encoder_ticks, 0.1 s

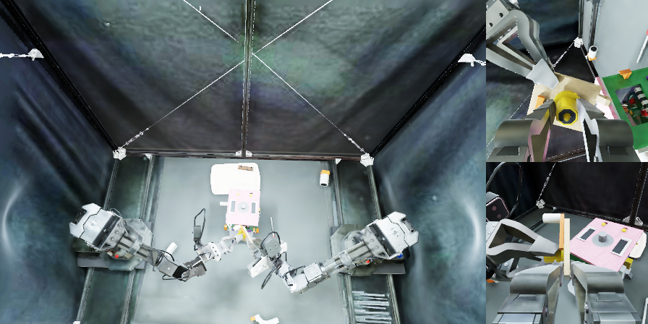R joints 27 3 22 107 -68 -60, -12 -27 234, 68 61 -41, 61 -78 -16, 6. L joints -24 4 35 102 62 150, -1 9 222, 60 -78 -16, 5 23 -97, 21. Camera -212 12 1254, 44 -1 -90, 2 -100 2
2357,2085,2300,3261,1276,1362,6,1775,2099,2449,3206,2758,3751,21

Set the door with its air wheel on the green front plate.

2357,2085,2300,3262,1276,1362,0,1775,2100,2448,3204,2757,3754,0
